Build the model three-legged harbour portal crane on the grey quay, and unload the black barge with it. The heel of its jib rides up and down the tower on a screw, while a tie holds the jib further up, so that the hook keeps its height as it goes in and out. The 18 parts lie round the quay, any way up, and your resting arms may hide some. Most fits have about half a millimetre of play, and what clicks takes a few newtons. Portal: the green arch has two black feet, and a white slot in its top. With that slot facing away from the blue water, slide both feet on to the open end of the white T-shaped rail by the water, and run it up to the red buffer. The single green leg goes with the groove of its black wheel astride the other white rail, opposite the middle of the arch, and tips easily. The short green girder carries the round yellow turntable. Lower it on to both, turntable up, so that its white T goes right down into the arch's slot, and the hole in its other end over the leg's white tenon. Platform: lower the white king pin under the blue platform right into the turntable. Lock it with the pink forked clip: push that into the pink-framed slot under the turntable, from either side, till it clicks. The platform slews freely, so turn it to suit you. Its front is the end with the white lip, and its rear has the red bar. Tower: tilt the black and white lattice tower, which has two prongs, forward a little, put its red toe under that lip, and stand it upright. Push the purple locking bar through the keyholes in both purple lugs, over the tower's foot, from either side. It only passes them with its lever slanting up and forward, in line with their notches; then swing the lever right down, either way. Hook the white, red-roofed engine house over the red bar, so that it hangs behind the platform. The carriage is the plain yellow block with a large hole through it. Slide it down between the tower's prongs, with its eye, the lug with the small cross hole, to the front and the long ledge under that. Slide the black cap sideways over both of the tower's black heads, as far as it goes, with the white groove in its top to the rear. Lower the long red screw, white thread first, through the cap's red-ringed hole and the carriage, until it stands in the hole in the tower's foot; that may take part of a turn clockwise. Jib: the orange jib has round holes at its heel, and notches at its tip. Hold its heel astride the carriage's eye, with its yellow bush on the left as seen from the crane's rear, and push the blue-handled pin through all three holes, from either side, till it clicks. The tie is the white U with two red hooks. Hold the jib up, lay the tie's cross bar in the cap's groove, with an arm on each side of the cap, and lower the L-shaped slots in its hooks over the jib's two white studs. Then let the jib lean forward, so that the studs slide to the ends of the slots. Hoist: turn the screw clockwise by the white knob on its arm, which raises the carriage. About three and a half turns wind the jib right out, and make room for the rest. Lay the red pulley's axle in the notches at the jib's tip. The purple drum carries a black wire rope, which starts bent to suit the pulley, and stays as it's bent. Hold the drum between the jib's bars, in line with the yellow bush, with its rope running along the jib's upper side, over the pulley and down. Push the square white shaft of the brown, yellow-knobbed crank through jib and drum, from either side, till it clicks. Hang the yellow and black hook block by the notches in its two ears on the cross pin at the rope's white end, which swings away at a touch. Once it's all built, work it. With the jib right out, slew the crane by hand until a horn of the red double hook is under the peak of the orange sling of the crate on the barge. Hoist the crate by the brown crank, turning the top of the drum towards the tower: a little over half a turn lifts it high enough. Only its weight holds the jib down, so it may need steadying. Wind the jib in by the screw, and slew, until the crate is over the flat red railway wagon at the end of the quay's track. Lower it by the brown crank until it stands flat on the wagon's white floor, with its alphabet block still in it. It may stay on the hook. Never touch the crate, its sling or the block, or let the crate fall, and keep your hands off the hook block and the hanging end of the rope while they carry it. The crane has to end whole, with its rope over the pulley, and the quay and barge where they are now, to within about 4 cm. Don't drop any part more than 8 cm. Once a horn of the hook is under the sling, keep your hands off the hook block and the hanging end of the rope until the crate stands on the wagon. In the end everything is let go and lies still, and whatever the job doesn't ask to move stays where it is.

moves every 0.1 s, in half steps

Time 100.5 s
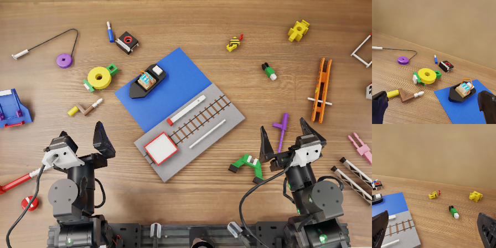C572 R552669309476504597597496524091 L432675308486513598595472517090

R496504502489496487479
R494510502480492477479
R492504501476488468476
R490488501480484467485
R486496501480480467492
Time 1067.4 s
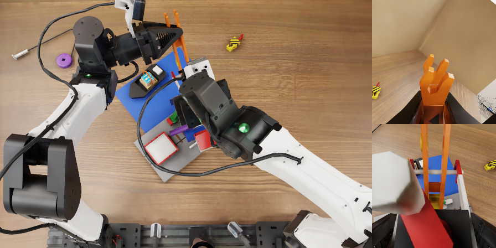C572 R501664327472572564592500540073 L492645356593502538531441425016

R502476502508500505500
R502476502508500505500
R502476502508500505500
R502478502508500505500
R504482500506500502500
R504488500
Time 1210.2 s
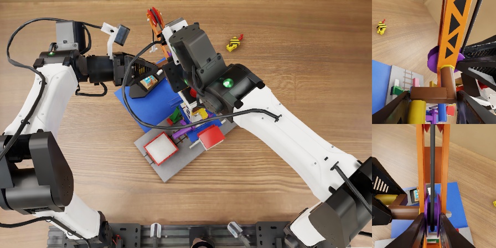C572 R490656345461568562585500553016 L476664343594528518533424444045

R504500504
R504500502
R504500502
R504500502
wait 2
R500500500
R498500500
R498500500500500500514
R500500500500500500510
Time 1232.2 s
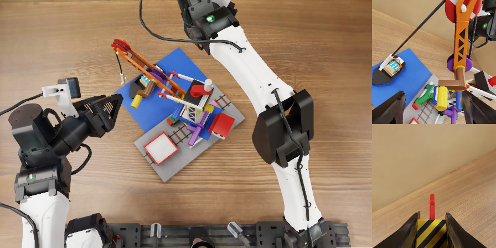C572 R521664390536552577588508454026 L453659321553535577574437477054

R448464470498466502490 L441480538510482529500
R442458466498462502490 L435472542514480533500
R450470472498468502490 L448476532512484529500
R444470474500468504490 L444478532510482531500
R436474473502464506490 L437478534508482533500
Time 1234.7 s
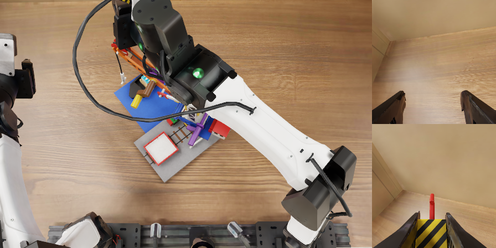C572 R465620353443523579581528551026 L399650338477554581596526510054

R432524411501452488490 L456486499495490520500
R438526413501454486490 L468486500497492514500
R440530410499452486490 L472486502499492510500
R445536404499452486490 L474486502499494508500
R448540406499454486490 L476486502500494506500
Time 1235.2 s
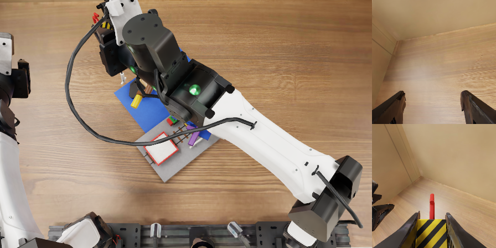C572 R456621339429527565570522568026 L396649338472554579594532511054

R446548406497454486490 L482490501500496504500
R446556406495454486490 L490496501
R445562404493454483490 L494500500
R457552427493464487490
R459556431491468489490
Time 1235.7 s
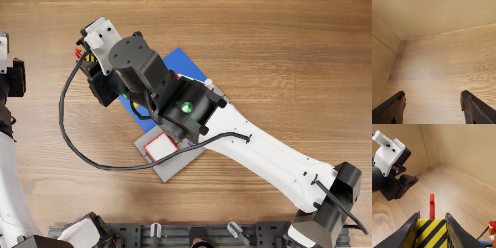C572 R449627326420534550557519580026 L394648338470554579593533512054

R456570435489468487490
R451588424485466483490
R456578437487470487490
R456590439485472485490
R456606439483472481490
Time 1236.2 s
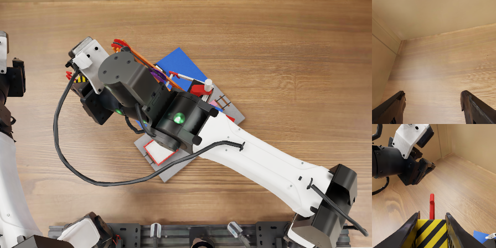C572 R444632317417539539549520585026 L394648338470554579593533513054

R451620428479470479490
R456614441481474481490
R460620441481474479490
R464620437479472479490
R461628427480470477490
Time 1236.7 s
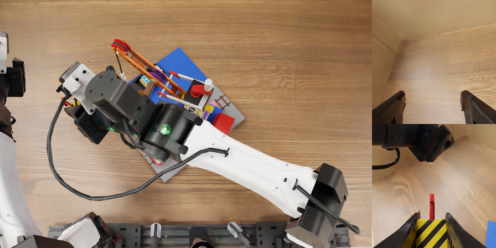C572 R439642308417548528543522588026 L394648338470554579593533513054

R466614437481472481490
R466620443485472481490
R466626447487472483490
R460638445489468483490
R465620449489472485490
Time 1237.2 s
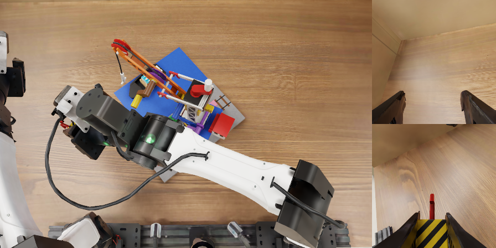C572 R434656301419555518535522591026 L394648338470554579593533513054

R467622462495472488490
R464620473499470492490
R462634477501468490490
R476626476497472486490
R482628477499472488490
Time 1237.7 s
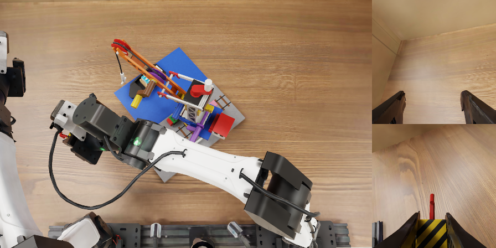C572 R428669300418557512526518595026 L394648338470554579593533512054

R479624480502470494490
R477636480506468494490
R490630477501472490490
R498634476501472490490
R496628478502472494490
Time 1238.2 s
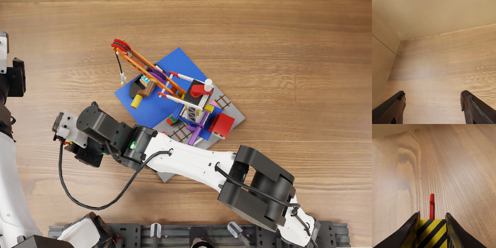C572 R424682300416554508516510598026 L394648338470554579593533512054

R497636480504470494490
R505630480501474490490
R512624479501476490490
R513606481500478494490
R513598481498478494490
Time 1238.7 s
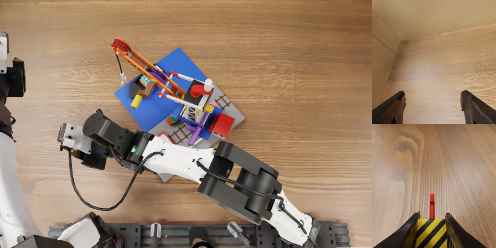C572 R422694299415553504507503600026 L394648338470554579593533512054

R516600479497480492490
R517596481497480492490
R518590479494482494490
R517584481494484494490
R517582481492484493490
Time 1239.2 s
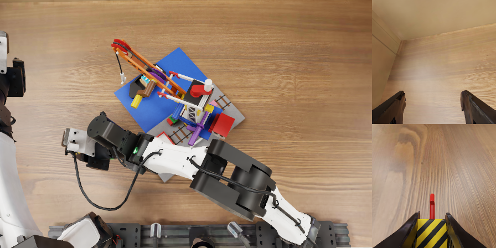C572 R422700299415552502502499600026 L394648338470554579593533512054

R518582479493484491490
R520584479493484491490
R520576479492486493490
R519570481490488493490
R519566481491488491490
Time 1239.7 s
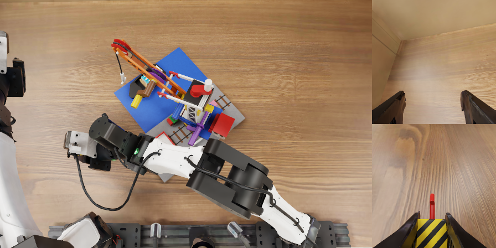C572 R422703299415552501500498600026 L394648338470554579593533512054

R519564483491488491490
R519564483490488493490
R517564483488488493490
R517556483490490493490
R509532485494492496490
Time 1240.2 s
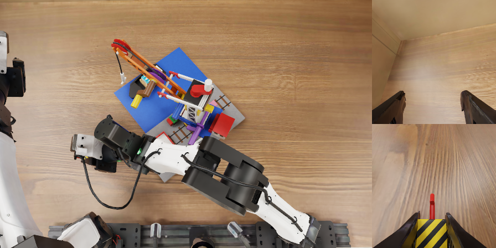C572 R424711298417556496496502600026 L394648338470554579593533512054

R501506490
R496494496
R498494498
R498494500
R498496502
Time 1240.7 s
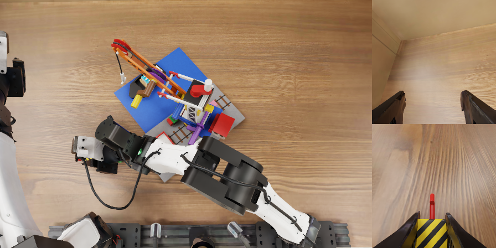C572 R424711296417555494494502600026 L394648338470554579593533512054

R498496502
R498496500
R498496502
hold
R498496502
R498496502
R498496502
R498496502
hold
R498506502
R500514502502502500490
R500520502
R502528500
R504538500
R506540498498502496490
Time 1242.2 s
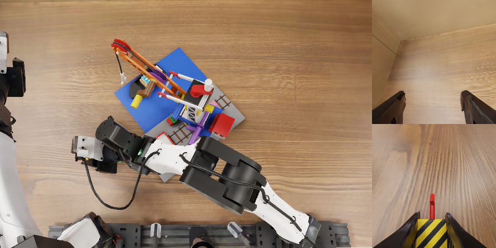C572 R424712297416554495494501600026 L394648338470554579593533512054

R504534498
R506532498
R506532498
R506530498
R508528499
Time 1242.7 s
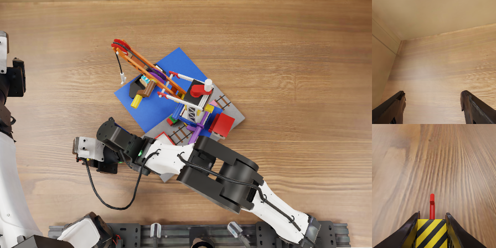C572 R423714297416554495494501600026 L394648338470554579594533512054

R506524496
R506522498
R506522498
R506522496
R506520498
R506516496
R504510496
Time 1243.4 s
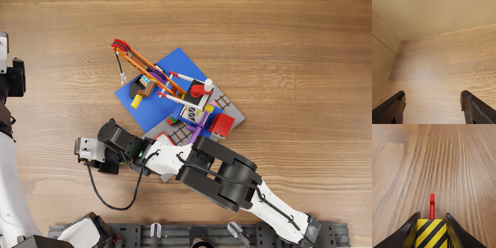C572 R424716297416555495495501600026 L394648338470554579594533512054

R502506498
R502504498
R502504498
R502504498
R502504500
R502504500
R502504498
R502504498
R502504500
R502504500
R502504498
R500502500
R500500502500502500490
R498498502500502500514
R498500502500502500510
R500498502500502500508
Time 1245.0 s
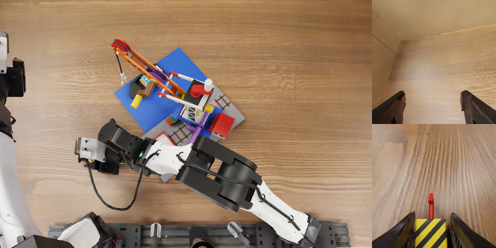C572 R424716297416555496496502600036 L394648338470554579594533512054

hold
R498496502
R496494502
R496492502
R496494502
R496494502
R496494502
R496494502
R496494502
R496494502
R496494502
R496494502
R496494502
R496494502
R498494502
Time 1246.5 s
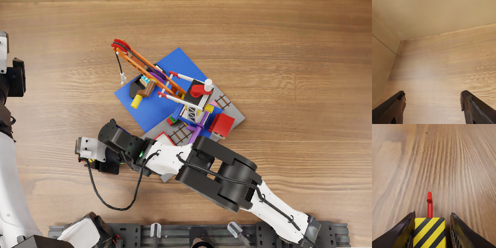C572 R424717298417555496497502600036 L394648338470554579594533512054

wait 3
R512490501
R526482502500498502500
R548464499
R566442501
R552440506
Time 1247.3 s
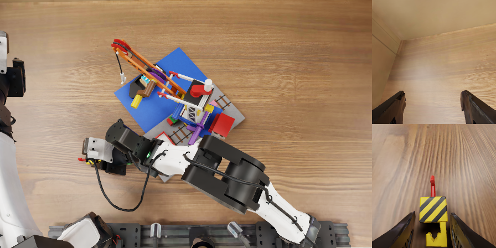C572 R430715298417556497498503600036 L394648338470554579594533512054

R515420511505496512500
R491414507505494514500
R481404507505492516500
R479410507507492517500
R475392510509494521500
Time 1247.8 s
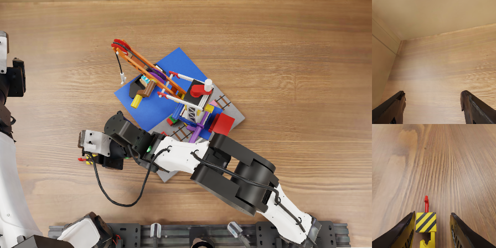C572 R428705300414551497497501600036 L394648338470554579594533512054

R475386510508494523500
R473376512508494523500
R481394509507494519500
R485390509507494521500
R489386509507494521500
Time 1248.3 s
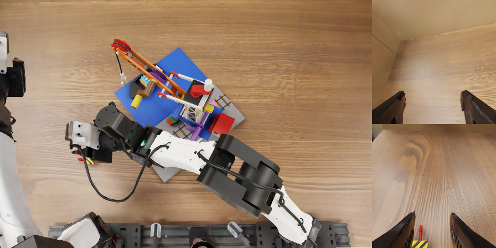C572 R423692302410543498496496600036 L394648338470554579594533512054

R489376513507496521500
R495390512507496519500
R501384518507498519500
R506384523505500518500
R506374528507500519500
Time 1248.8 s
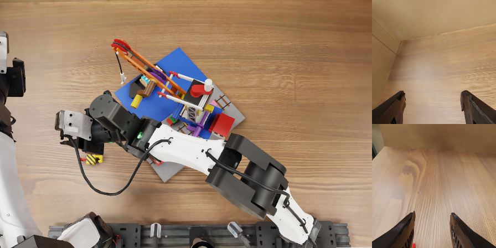C572 R421678305407536499496493600036 L394648338470554579594533512054

R509390521505500516500
R514388523507500517500
R520388527507502517500
R524380536507504517500
R522394528505502514500
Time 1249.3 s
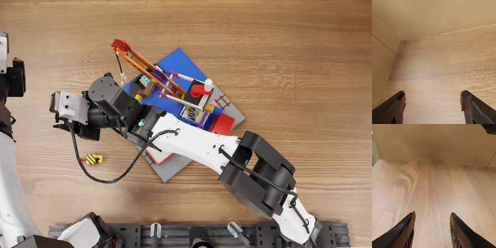C572 R421665312405530503500490600036 L394648338470554579594533512054

R526390526507502517500
R530388524507502517500
R536380531507504515500
R531394522507502515500
R537390517507498515500
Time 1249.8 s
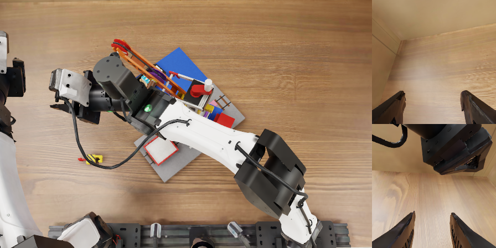C572 R425652318403525508505488599036 L394648338470554579594533512054

R545392513505494512500
R553384518507492513500
R543394511509492515500
R554398498507482513500 L514524501490504503500
R565408487503470508500 L528548500479510509500
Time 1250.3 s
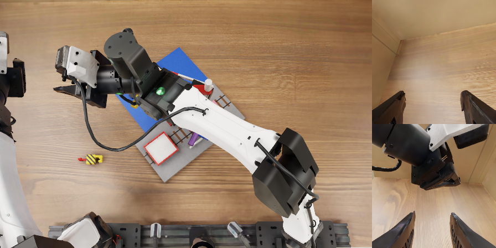C572 R432641323403523504502489599036 L394649338471555578594533512054

R569410487504466506500 L532560498475512510500
R576404497507466511500 L536570497471514512500
R580404500511468513500 L533580488467514514500
R584408502511470513500 L533586486465516514500
R581420516513478513500 L531582482467516516500
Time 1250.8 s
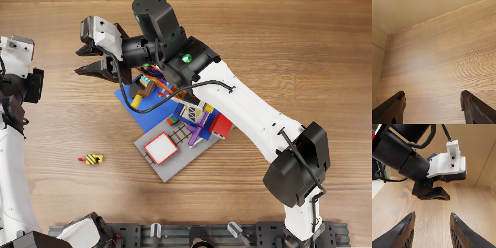C572 R445631329403521491489492599036 L401658337474565571592539497054

R576426527515486513500 L533580480467518516500
R572440535513492511500 L534578478467518516500
R551458522511494509500 L523560484475512512500
R550472524508496505500 L521560481475514512500
R554482530506496502500 L524564478471514512500
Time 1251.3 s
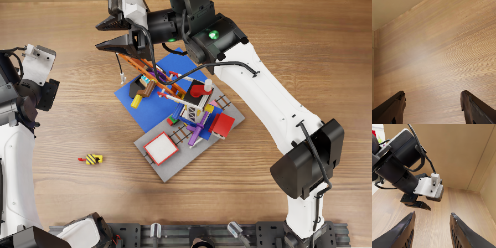C572 R456623338402518491489487598036 L406667335476573564588544483054

R567480547508500505500 L532574472467518514500
R549490538506498502500 L524560478475514512500
R542524535498498498500 L522556475475516512500
R536548535492498493500 L524558472473516514500
R543562543489500491500 L530566468469520514500
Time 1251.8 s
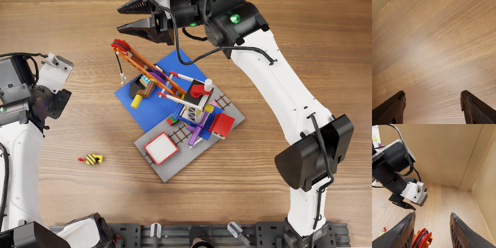C572 R466624347402518495492487599036 L411675332477580556583546469054

R537576543485500489500 L531568464467522514500
R526582532485498489500 L527564464469522516500
R517584519483496489500 L527562464469522516500
R511558509488494493500 L520550469475516512500
R516562507486496493500 L518548469475516512500
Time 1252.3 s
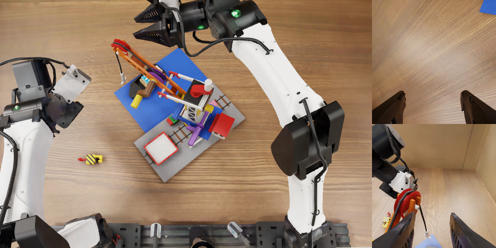C572 R470639353404526494494500600036 L415682328478586546576545453054

R520570507484496493500 L518550465473518514500
R522588508479496488500 L523556460471522514500
R518580503481496491500 L516548465475518512500
R518588503479496490500 L515544465475518512500
R522588498477496490500 L517544463475520514500
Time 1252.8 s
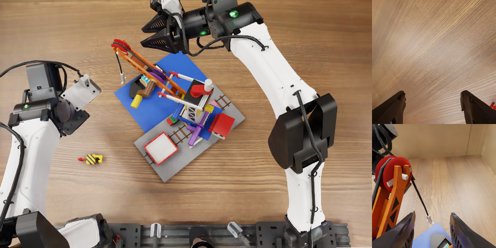C572 R472651354406532491494510599036 L419688324477590538568543440054

R526600496473498488500 L521550457471522514500
R522582498478498492500 L517542463475518512500
R525584494479496490500 L513540463475518512495
R527586488475496490500 L513542459475520512495
R531598488473496490500 L515546453471524514500
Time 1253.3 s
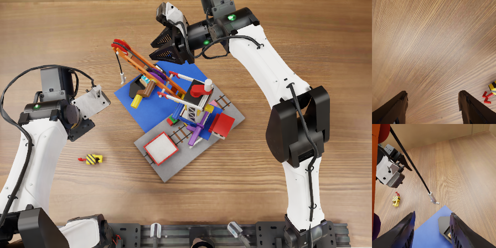C572 R475665354409538486496525597036 L422693319475592529559538429049

R525578490478498492500 L513538461475520512500
R527578486478498492500 L511536461477520512500
R529580480474498492500 L511536459475522512500
R534594476471498490500 L513540451471524514500
R529580482474498492500 L511534461477520512500
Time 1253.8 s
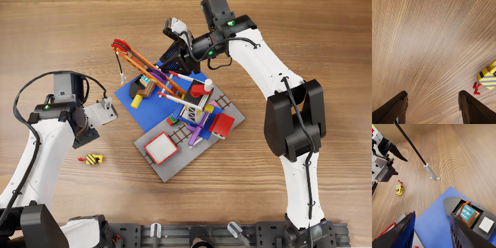C572 R480680352412543481499539592036 L424697314473594521548532418049

R521552487484498497500 L509536453473524514500
R513524491492498501500 L510540443467530518500
R511512491496498502500 L513542435461536519500
R511512491494498502500 L511540435461536519500
R511512491494498502500 L503530452471528516500
